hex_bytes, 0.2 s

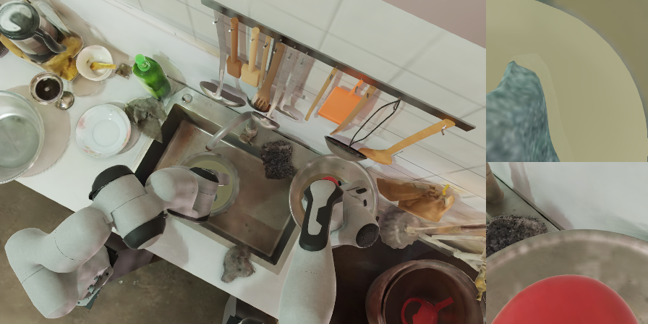R 276 1256 103, -15 86 50, 95 0 30, 66. L -116 1569 148, 42 91 2, 91 -42 5, 46. Camera 1629, 0 99 15, 100 0 0

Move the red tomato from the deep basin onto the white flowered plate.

84A7077C58127C17ED2C980A8387008008008005DD
